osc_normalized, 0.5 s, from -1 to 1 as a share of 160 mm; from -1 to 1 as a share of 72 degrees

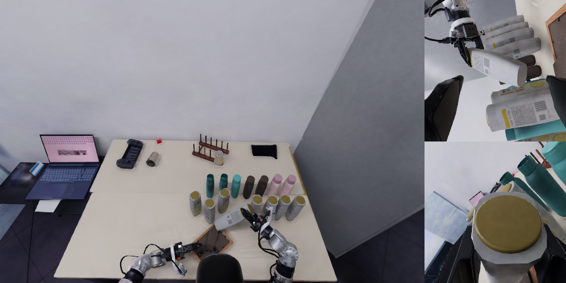R 329 -123 200, 79 61 -4, 40 -55 -73, 36. L 218 74 124, 25 -97 -2, 27 9 -96, 76. Camera -43 44 1009, 69 -4 -72, -4 -100 2

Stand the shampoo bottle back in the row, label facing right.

[0.180, 0.044, 0.072, -0.267, 0.034, -0.124, 0.64, -0.001, -0.002, 0.002, 0.000, 0.000, 0.000, -0.84]
